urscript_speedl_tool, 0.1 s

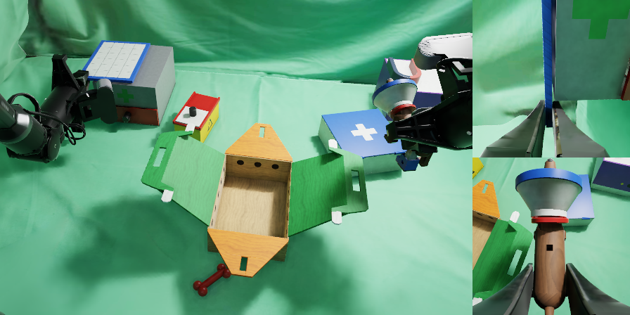R 264 360 425, -10 81 58, 98 0 18, 30. L -291 471 713, 7 6 100, 1 100 -6, 6. Camera 575, 2 69 72, 100 -4 0

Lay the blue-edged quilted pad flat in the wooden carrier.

speedl(in_tool([0.000, 0.000, 0.000, 0.00, 0.00, 0.00]), a=5) # right
rq_move(255) # right
speedl(in_tool([-0.003, -0.021, -0.001, -0.03, 0.00, -0.07]), a=5) # left
rq_move(255) # left
